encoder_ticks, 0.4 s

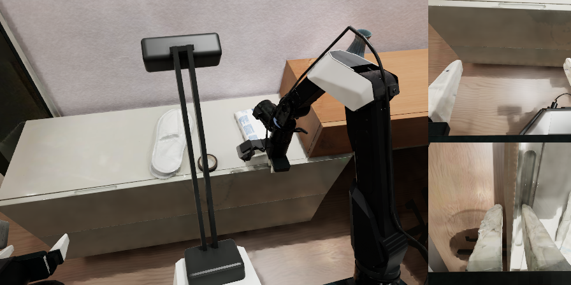R joints 17 98 -60 20 -10 -73, 316 -254 290, 0 0 -100, 100 -5 0, 20. L joints -1 1 -1 2 -2 -2, 143 325 445, 81 -4 -58, -2 -100 5, 101. Camera -119 29 987, 63 -14 -77, -22 -97 0
2243,3162,1360,2279,1929,1222,20,2042,2065,2033,2071,2024,2023,101

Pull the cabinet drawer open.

2237,3178,1363,2255,1928,1218,0,2042,2065,2033,2071,2024,2023,101
